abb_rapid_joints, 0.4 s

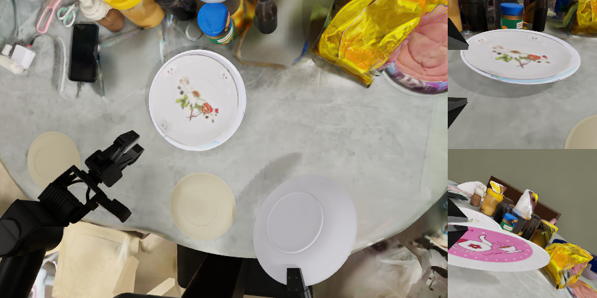R joints 87 -37 22 -121 -73 -50 34, 50 -238 199, 95 22 -22, -7 -53 -84, 2. L joints 35 28 -5 -114 -69 -21 -19, 298 150 71, 63 -53 -57, -53 24 -81, 56. Camera 303 -205 712, -3 19 -98, -1 -98 -19
T_ROB_R: MoveAbsJ [86.8,-37.2,21.6,-121.4,-73.4,-50.0,34.3], vmax, fine, tool0;
T_ROB_R: g_MoveTo 2.3;
T_ROB_L: MoveAbsJ [34.7,27.8,-4.7,-113.8,-68.7,-20.9,-19.3], vmax, fine, tool0;
T_ROB_L: g_MoveTo 55.6;

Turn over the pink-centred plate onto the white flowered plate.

T_ROB_R: MoveAbsJ [85.6,-18.9,4.9,-109.1,-21.5,-56.1,12.0], vmax, fine, tool0;
T_ROB_R: g_MoveTo 0.0;
T_ROB_L: MoveAbsJ [38.4,25.5,1.5,-115.1,-56.5,-15.7,-25.1], vmax, fine, tool0;
T_ROB_L: g_MoveTo 55.8;
